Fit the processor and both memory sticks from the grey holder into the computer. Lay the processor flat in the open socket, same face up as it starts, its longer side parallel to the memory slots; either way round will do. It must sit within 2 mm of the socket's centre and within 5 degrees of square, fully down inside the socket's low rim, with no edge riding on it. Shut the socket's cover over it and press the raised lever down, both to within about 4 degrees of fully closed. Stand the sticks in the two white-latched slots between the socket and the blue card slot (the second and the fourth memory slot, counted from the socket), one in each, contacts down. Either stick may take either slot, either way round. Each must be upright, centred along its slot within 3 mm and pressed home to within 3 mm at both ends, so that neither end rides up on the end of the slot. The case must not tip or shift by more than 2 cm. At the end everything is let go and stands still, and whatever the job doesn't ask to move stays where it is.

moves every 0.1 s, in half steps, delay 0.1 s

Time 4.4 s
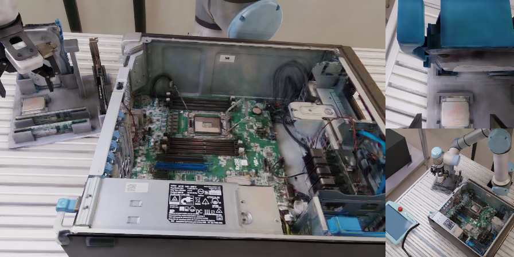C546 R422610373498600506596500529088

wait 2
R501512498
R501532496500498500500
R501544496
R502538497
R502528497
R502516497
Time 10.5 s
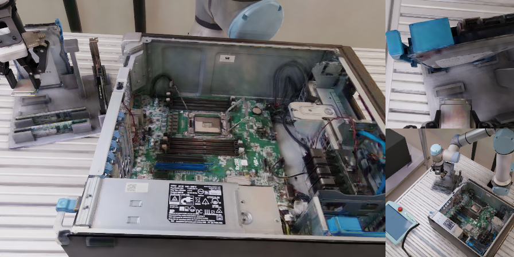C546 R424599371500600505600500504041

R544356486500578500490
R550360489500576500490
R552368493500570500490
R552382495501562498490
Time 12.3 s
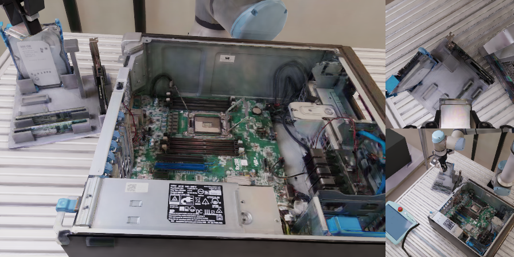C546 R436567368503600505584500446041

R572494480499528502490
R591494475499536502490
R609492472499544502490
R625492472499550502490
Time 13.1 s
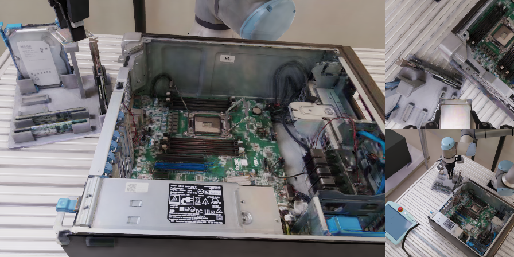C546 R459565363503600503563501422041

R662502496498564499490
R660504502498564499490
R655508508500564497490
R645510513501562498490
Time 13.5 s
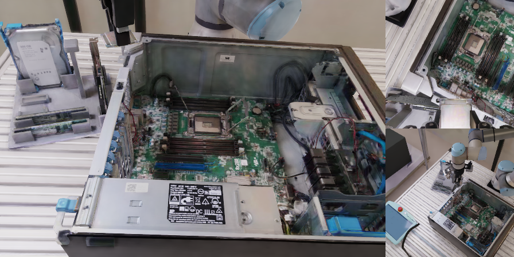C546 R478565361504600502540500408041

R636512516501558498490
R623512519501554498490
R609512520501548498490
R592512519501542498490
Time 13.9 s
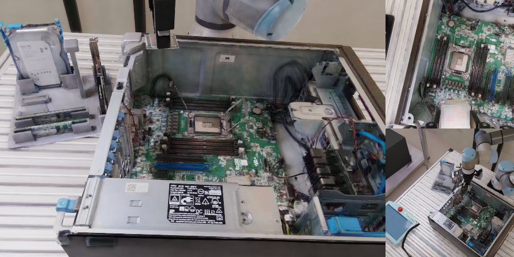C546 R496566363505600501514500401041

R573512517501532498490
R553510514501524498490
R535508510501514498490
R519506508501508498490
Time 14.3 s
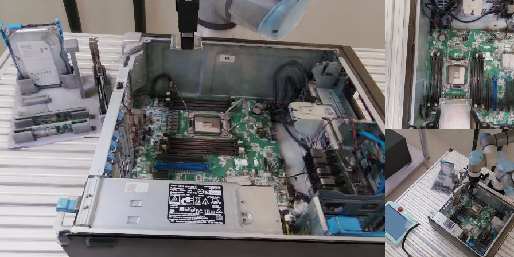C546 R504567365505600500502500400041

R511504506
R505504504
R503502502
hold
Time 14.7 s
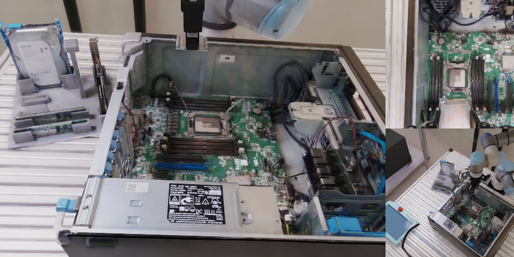C546 R506567365506600500499500400041

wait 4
R499512494
R501542486
R508586473
R519632467
R533670465
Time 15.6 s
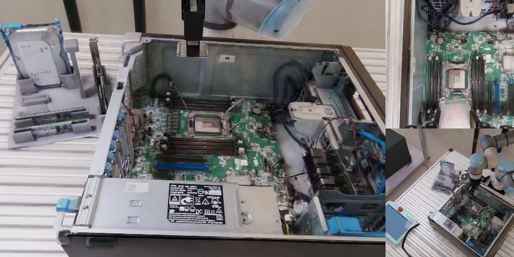C546 R506572364506600501499501400041

R550690473
R560690486
R562670499
R555632505
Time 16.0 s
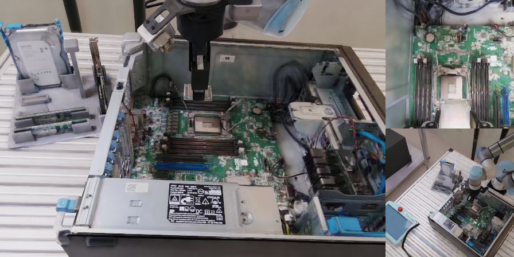C546 R511593360506600501499501400041

R539588508
R523550506
R513526503
R506512502
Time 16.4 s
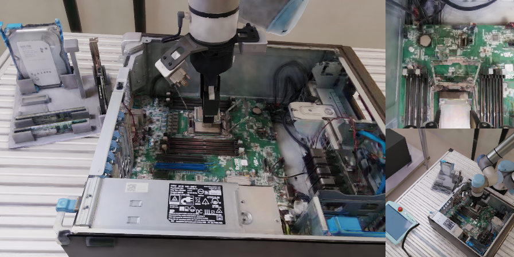C546 R517606361506600501499501400041

R503506500
hold
hold
hold
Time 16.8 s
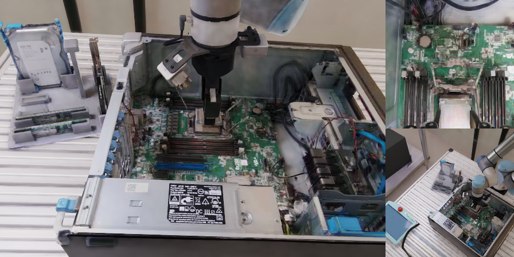C546 R517607361506600501499501400041

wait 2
R500502500
R500504500497500500490
R500506500
R500510500
R499510502
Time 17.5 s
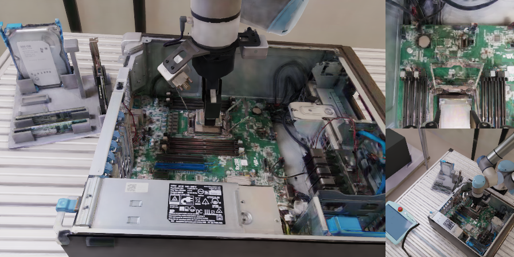C546 R517607361506600500499500400041

R499510502
R499510502
R499508502
R500508500
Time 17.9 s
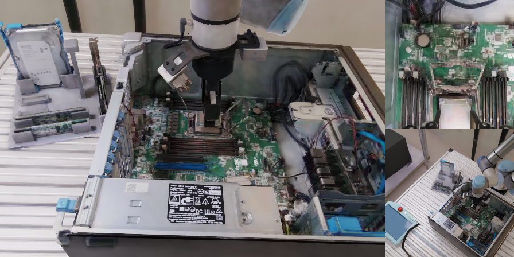C546 R517608361506600499499499400041

R500508500
R500508500
R500508500
R500508500
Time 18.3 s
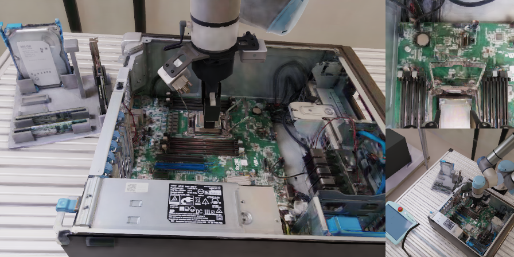C546 R517609361506600499499499400041

R499508502
R499508502
R499508502
R500508500
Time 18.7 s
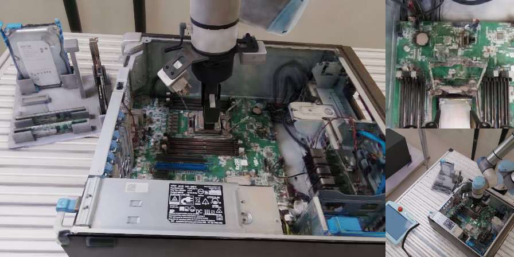C546 R517610361506600499499499400041

R500508500
R500506500
hold
hold
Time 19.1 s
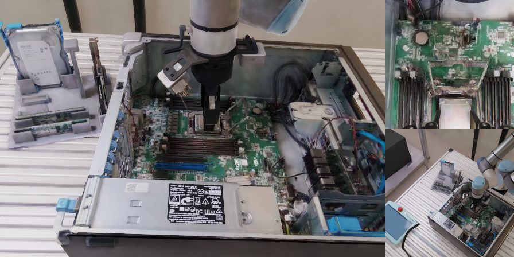C546 R517611361506600499499499400041

hold
hold
hold
R500500500500500500514
R500500500500500500505
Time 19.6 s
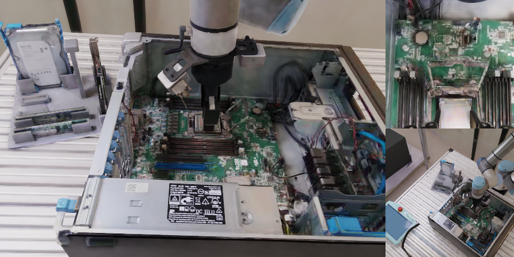C546 R517611361506600499499499400041

R500498500500500500505
R500498500500500500505
hold
hold
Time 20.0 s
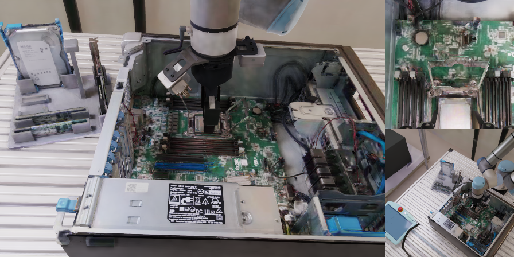C546 R517611361506600499499500400047

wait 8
R499502502
R499490502
R500480500
R500470500
R500462500
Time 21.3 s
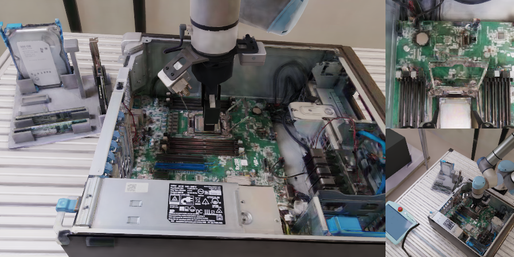C546 R517610361506600499499499400046

R500458500
R500456500
R500466500
R499476502
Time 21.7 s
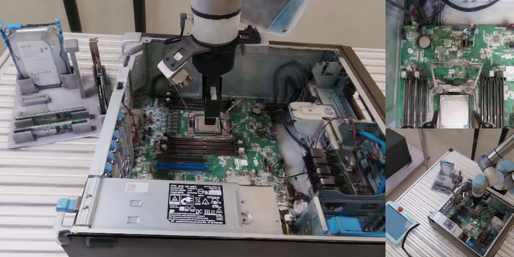C546 R517605361506600499499499400046

R499486502
R499494502
hold
hold
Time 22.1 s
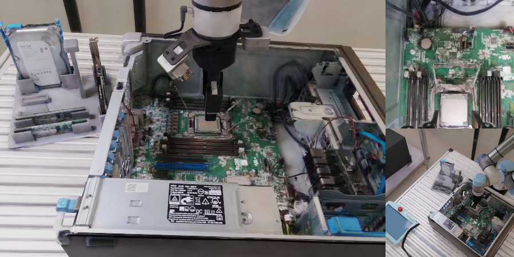C546 R517603361506600499499499400046

hold
R510492500502500501460
R521486499500500503460
R521486499500500503460
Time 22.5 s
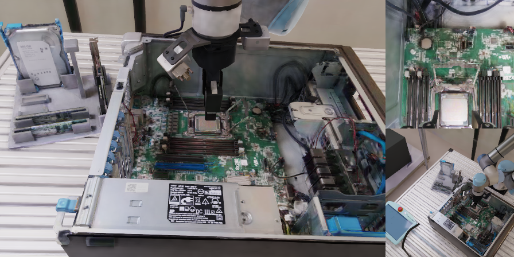C546 R517603361506600499499500400046

R528484500
R531482499500500503466
R526484500500500503480
R528482500500500503493
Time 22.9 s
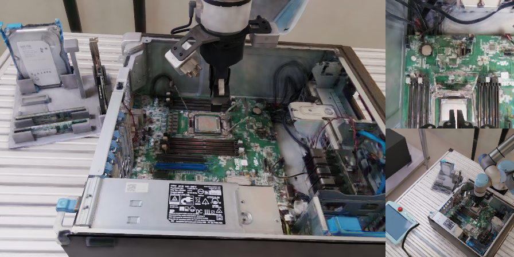C546 R521601361505600500499500400006

R531480499502500504493
R526484500
R530482501
R533480501501500506500
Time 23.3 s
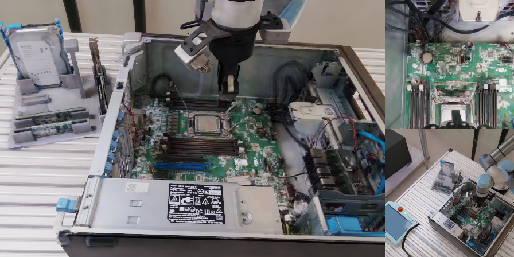C546 R524599361504600500499500400000

R527484501
R530482501
R533480501
R526484500
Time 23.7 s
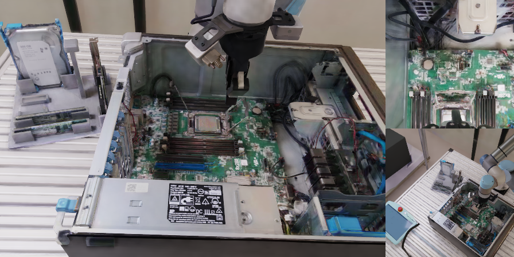C546 R527596361502600500499500400000

R530484501500500503500
R533484501
R540488501
R546490500
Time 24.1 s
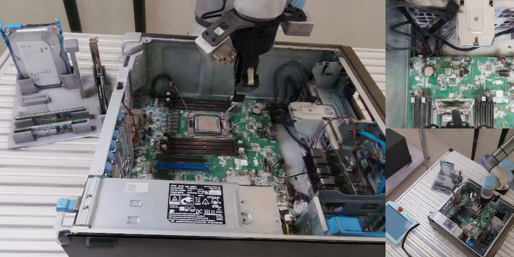C546 R530595361501600500499500400000

R537494499
R538496500
R540498498
R533500501
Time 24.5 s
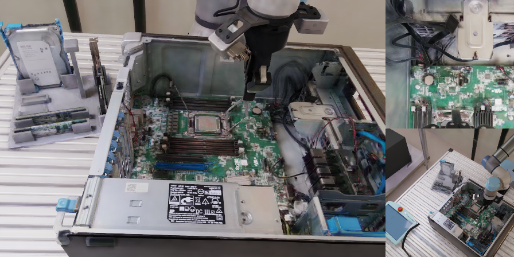C546 R535594361501600500499500400000

R536502500
R538504500
R537514499
R534524499
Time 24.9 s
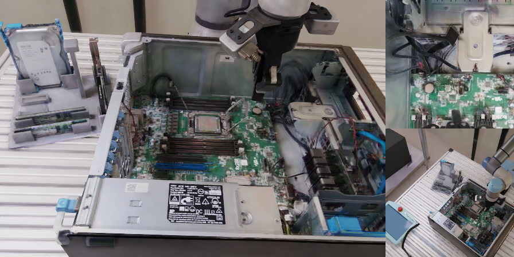C546 R539594361501600500499500400000

R523534500
R512542502
R495538503
R480532502
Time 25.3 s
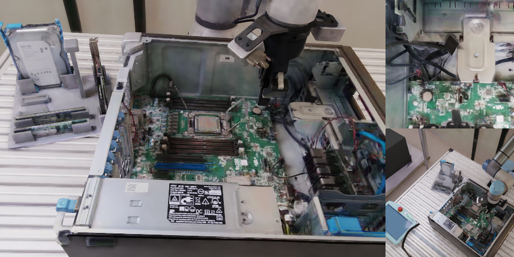C546 R542597361501600500499500400000

R469518504
R460506502
R468502502
R466494501
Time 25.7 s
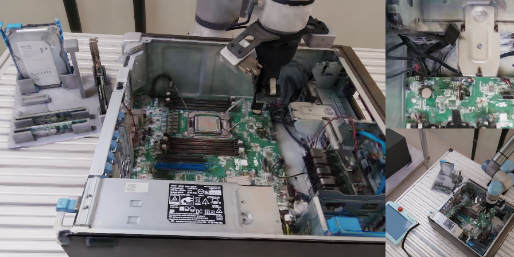C546 R539599361501600500499500400000

R465490503
R472492503
R468490502
R466488501
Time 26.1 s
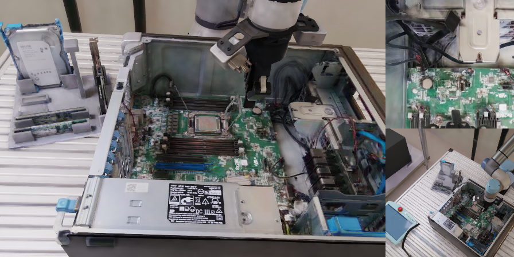C546 R535598361501600500499500400000

R472490500
R467490499
R464492500
R470494499
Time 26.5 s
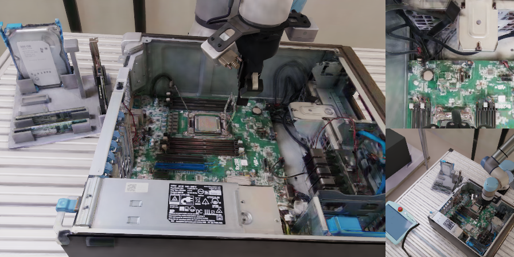C546 R532597361501600500499500400000

R466494501
R463494501
R469496501
R466500501
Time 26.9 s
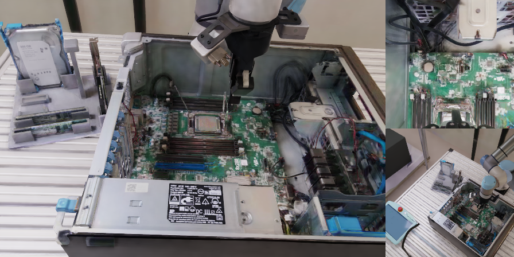C546 R527596361501600500499500400000

R464504500
R470504499
R467508499
R466514501
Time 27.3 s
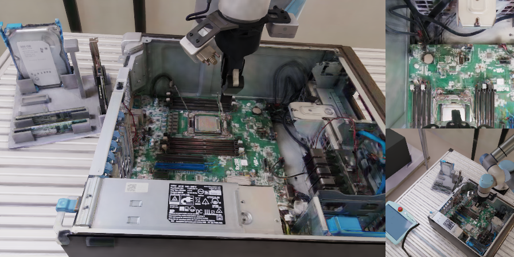C546 R523596361500600500499500400000

R473514502
R470518502
R470522502
R476520501
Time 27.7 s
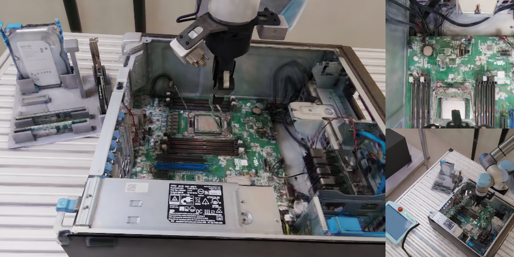C546 R519598361500600500499500400000

R475526503
R473530502
R480526502
R479530501
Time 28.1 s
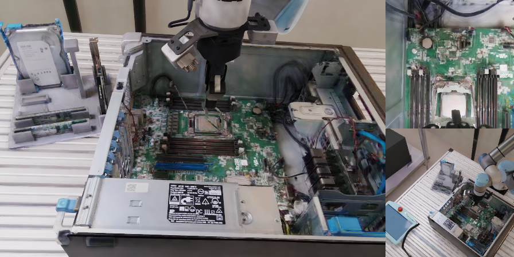C546 R516600361500600500499500400000

R479532501
R483528502
R483530502
R486532502
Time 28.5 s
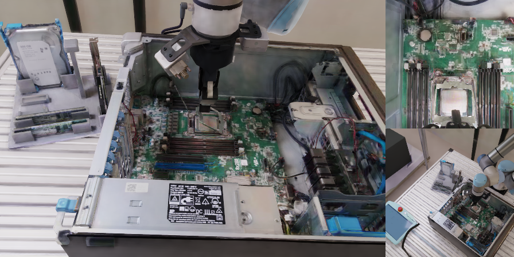C546 R514603361500600500499500400000

R488530503
R489530501
R490528503
R493528502
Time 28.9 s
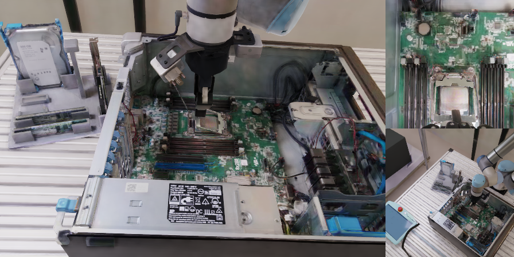C546 R512606361500600500499500400000

R493526502
R496522502
R496518502
R499514502
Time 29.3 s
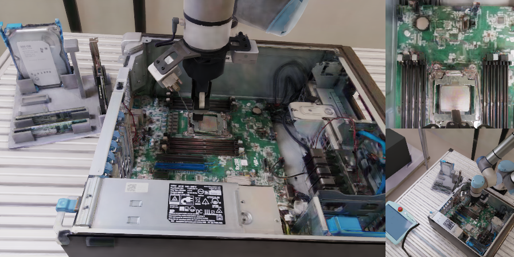C546 R511609361500600500499500400000

R499510502
R502508501
R502506501
R498496493
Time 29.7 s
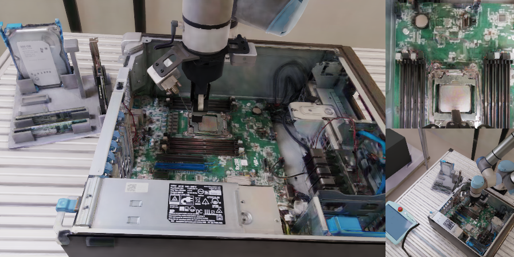C546 R511610361500600500499500400000

R494488485
R494488485
R492480478
R491476475
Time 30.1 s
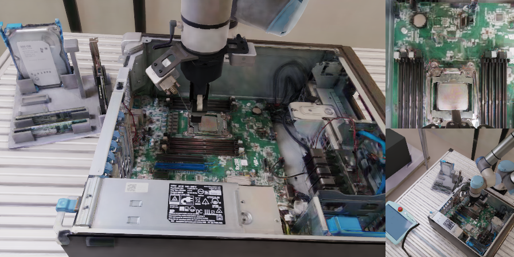C546 R510609360500600500499500400000

R493480479
R495486483
R497492490
R499496494
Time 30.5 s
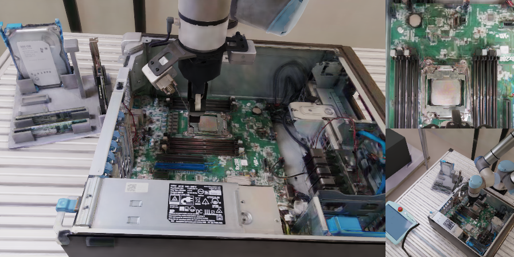C546 R509607358501600500499500400000

hold
hold
hold
hold
R491494495499500502540
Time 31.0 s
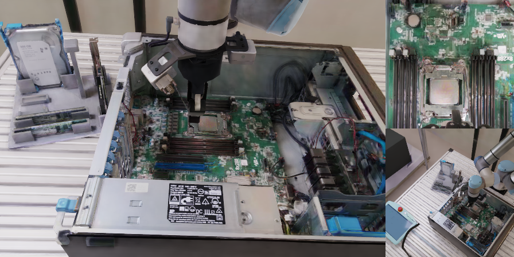C546 R509607357501600500499500400000

R482488491499500502540
R481488492499500502540
R472484490500500500540
R467482489500500500540
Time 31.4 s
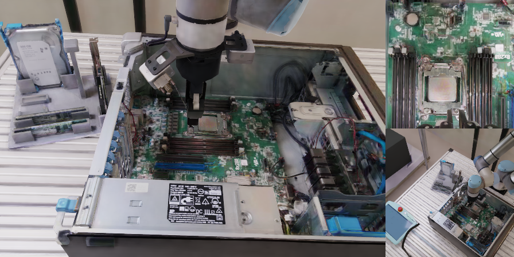C546 R508605356500600500499500400027

R473484492500500500540
R469484494500500500540
R465484495500500500540
R471488498500500500538
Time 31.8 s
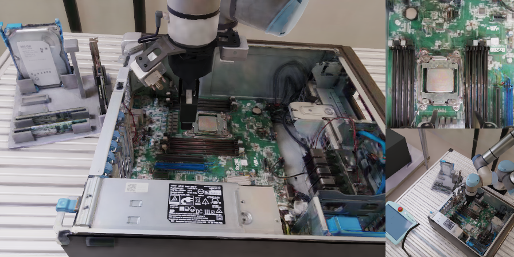C546 R505604355500600500499500400057

R466486498500500500525
R463484499500500500511
R470486499500500500508
R466488501
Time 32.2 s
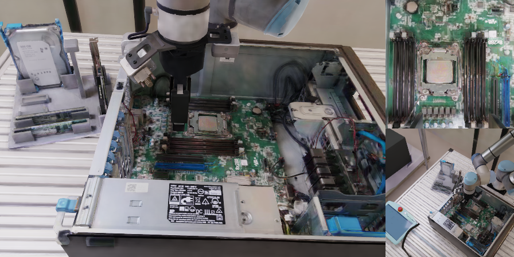C546 R500602355500600500499500400088

R462490503
R468494502
R468496505
R470498509
